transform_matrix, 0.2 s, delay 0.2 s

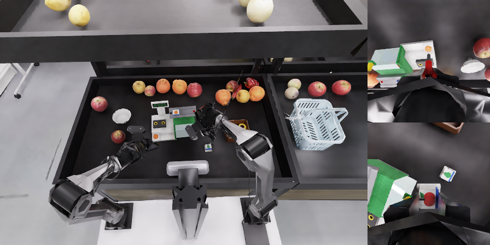R 371 -102 180, 21 -2 -98, -86 -47 -17, 29. L 304 180 205, 62 -7 -78, 10 100 -2, 12. Camera -160 -4 1084, 54 0 -84, -3 -100 -2
right matrix: 0.460 -0.864 0.207 0.371 -0.880 -0.474 -0.020 -0.102 0.115 -0.173 -0.978 0.180; gripper: 0.029
left matrix: -0.781 0.097 0.616 0.304 0.066 0.995 -0.073 0.180 -0.621 -0.016 -0.784 0.205; gripper: 0.012

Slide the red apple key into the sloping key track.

right matrix: 0.543 -0.750 0.377 0.443 -0.807 -0.590 -0.012 -0.098 0.232 -0.298 -0.926 0.183; gripper: 0.000
left matrix: -0.782 0.098 0.615 0.304 0.068 0.995 -0.072 0.180 -0.619 -0.015 -0.785 0.205; gripper: 0.000
